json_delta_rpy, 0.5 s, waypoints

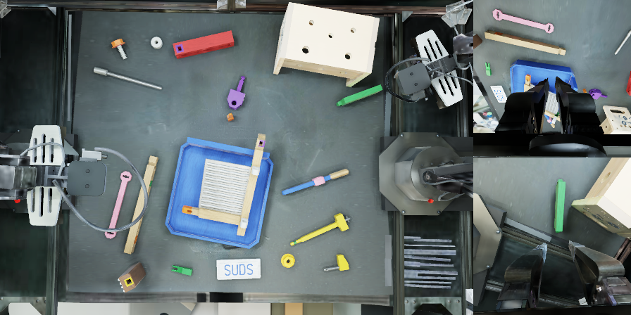R 204 -386 122, -5 25 -97, 91 41 6, 32. L -6 255 250, 0 -25 -97, 100 0 0, 6. Camera -4 -1 859, 5 -2 -100, 1 -100 2

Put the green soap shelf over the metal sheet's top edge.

{"right": {"position": {"x": 10.5, "y": 6.6, "z": -36.2}, "rotation": {"roll": -0.7, "pitch": 2.5, "yaw": -4.3}, "grip": 0.50}, "left": {"position": {"x": 0.9, "y": -2.9, "z": -1.5}, "rotation": {"roll": 0.2, "pitch": -0.3, "yaw": 0.2}, "grip": 0.09}}
